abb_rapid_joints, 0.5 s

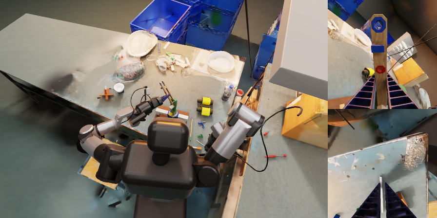R joints 45 -158 -2 -135 152 -8 -24, 218 -309 13, 0 -1 -100, -84 54 0, 10. L joints -38 54 -43 -117 -5 14 -25, 481 -11 245, 69 -73 -1, -44 -43 79, 20. Camera -172 -22 1221, 49 3 -87, 8 -100 1
T_ROB_R: MoveAbsJ [45.0,-158.5,-1.7,-134.9,152.4,-7.6,-24.2], vmax, fine, tool0;
T_ROB_R: g_MoveTo 10.5;
T_ROB_L: MoveAbsJ [-38.3,54.3,-42.8,-117.2,-5.3,13.7,-25.2], vmax, fine, tool0;
T_ROB_L: g_MoveTo 19.8;

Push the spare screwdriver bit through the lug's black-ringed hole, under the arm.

T_ROB_R: MoveAbsJ [38.1,-160.6,3.2,-136.8,151.4,-3.8,-24.1], vmax, fine, tool0;
T_ROB_R: g_MoveTo 0.0;
T_ROB_L: g_MoveTo 0.0;
